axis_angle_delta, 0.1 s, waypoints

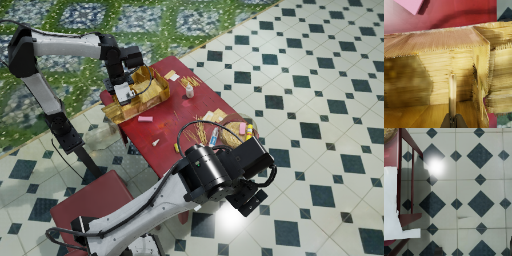R 277 -358 306, 46 -1 -89, -1 -100 0, 98. L 258 232 101, -5 2 -100, -98 18 5, 3. Camera 46 -456 909, 34 41 -84, 77 -64 0

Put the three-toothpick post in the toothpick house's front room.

left position: 0.7 0.5 -2.1; rotation: -0.04 -0.51 -0.86 0.8; gripper: 0.0
